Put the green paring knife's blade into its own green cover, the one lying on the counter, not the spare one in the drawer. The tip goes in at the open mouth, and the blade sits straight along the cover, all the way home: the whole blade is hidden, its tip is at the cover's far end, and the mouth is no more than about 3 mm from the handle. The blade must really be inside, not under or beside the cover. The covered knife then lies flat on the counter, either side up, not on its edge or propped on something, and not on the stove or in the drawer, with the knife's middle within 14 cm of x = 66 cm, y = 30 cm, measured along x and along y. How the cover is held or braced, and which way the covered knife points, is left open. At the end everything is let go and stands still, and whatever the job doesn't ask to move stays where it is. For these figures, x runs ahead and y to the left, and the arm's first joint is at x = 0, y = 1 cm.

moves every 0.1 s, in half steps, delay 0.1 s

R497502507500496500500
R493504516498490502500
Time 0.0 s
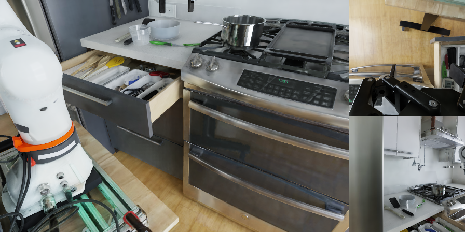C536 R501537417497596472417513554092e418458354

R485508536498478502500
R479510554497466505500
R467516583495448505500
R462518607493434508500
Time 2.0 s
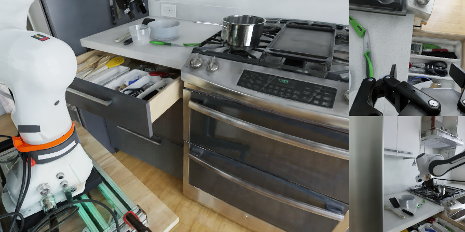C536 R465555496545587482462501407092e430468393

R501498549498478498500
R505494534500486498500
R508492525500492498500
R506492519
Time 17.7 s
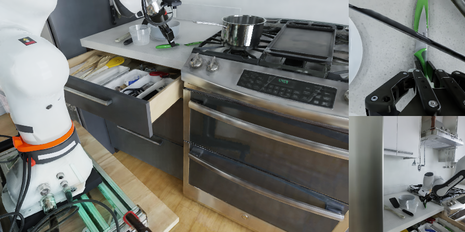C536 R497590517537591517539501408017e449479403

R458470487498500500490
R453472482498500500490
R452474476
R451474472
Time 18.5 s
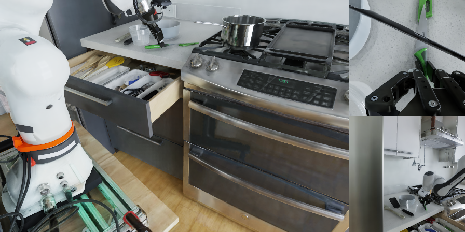C536 R484590515533593516541500409017e446476401

R491502486502506498490
R500498492
R505496495
R509496496
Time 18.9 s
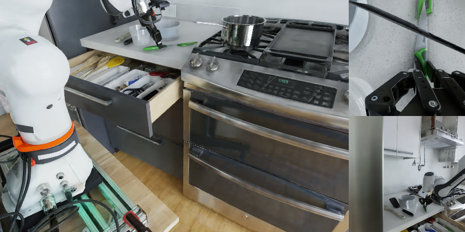C536 R482591514533593515541500409017e445476400

R514496497
R516496499
R520496500
R523496501
R525496503
R523496503
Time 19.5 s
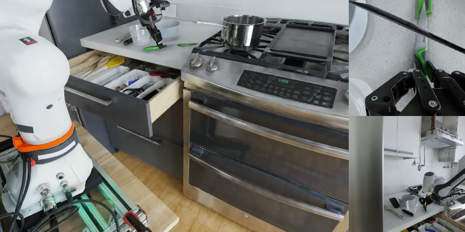C536 R483591513533593515540500408017e445476400

R519496504
R515496505
R513496505
R513496505
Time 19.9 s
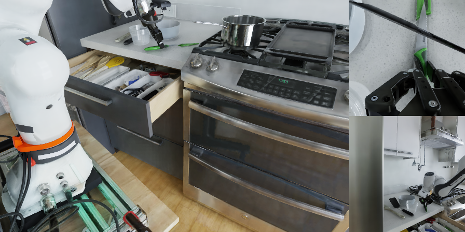C536 R484591513533593515539500408017e445476400

R510496508
R506496509
R502496510
R500496508
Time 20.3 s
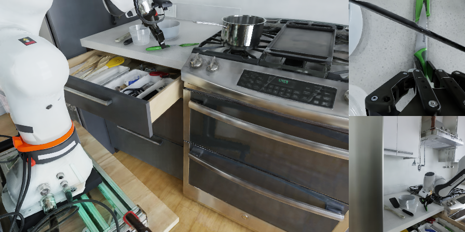C536 R486590513534593515539500408017e446476400

R497496507
R497496505
R497496503
R497496503
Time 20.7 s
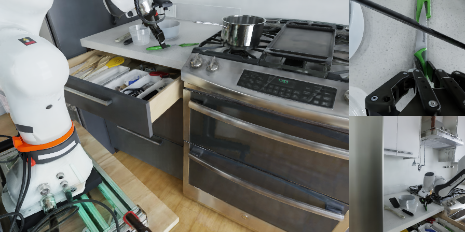C536 R486590514535593515539500408017e446476400

R498498500
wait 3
R500484498
R500470498
R500458498
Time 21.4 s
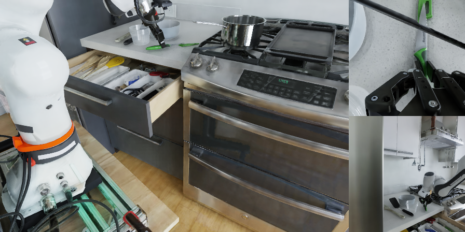C536 R486590515535592516539501408017e446476400

R500448492
R490450482
R479458470494500501490
R467472462492498502490
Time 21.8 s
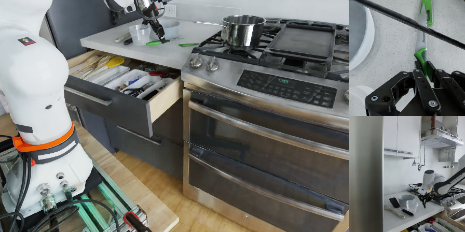C536 R486585516536592518539503408017e445475399

R459484456492498502490
R456492448492498502490
R455494442492498502490
R459500444494500501490
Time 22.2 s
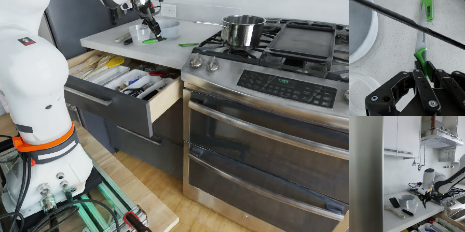C536 R481583514535592517540502409017e443473397

R464506447
R474516455
R480524464
R488528472
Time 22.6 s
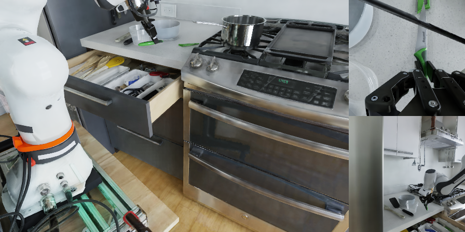C536 R477585510535592515540500408017e442472396

R493530477
R496528482
R499526486
R499518488
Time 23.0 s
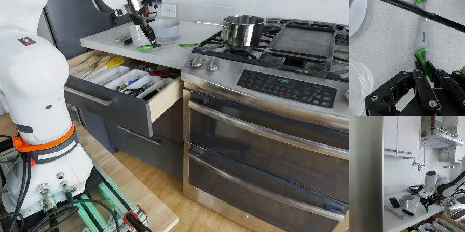C536 R476588509535593515540500408017e442472396

R500512490
R500506490500500498514
R500504490500500498510
R500504490500500498510
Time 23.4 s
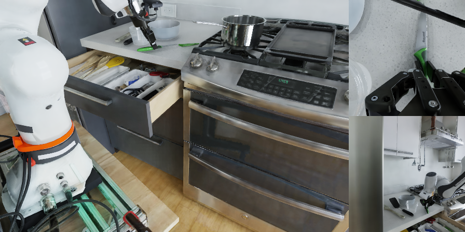C536 R476590509535593515540500408024e442473397

R500504490
R500502490
R500500492
R500498492
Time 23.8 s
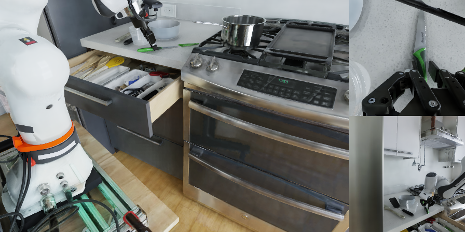C536 R476591509535593515540500408027e442473397

R501496494
R501494496
R499492496
R500494498
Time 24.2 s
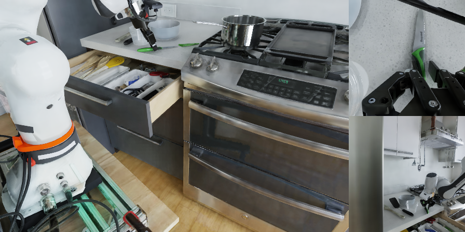C536 R476591508535592515540500408027e442472397

R500498498501500496500
R500500498503500493500
R500504500504500489500
R500504500506500489500
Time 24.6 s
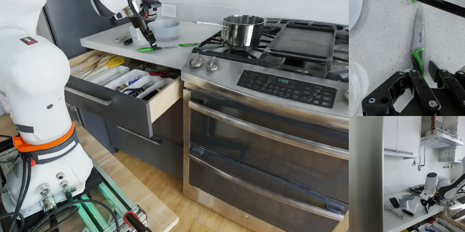C536 R476590508537591516540499408027e441472396

R500502500508500488500
R500502500508500488500
R502500500505500487500
R502500502505500487500
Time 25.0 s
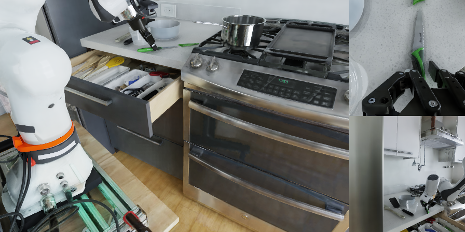C536 R476591508544588519540500408027e439472397

R502500502504500491500
hold
hold
R504498501
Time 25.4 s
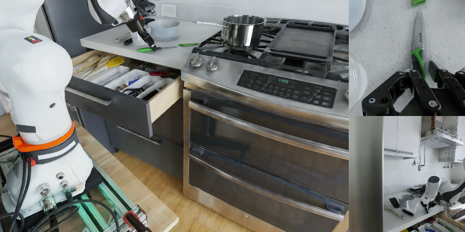C536 R476591508547586520540500408027e439471397

R503498503
hold
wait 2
R500502502500500500473
R500502500500500500473
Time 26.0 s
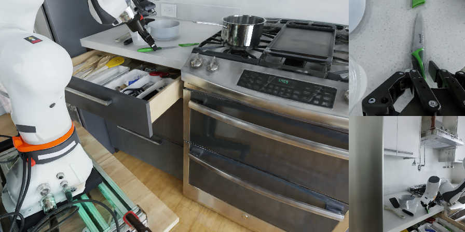C536 R476590508548585521540500408026e439471397

R500502500500500500476
R500502500500500500483
R500502500500500500483
R500502500500500500483
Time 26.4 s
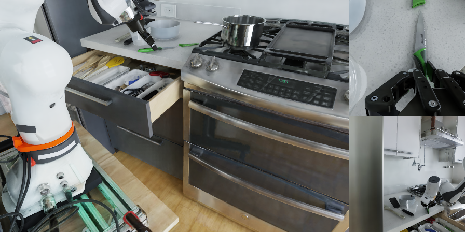C536 R477590508548585521540500408017e439471396

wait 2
R500502502
R503500503
R504498507498500502490
R506496509
R506496511
R509496512
R509496514
R510496516
R510498516497500505490
R510498516
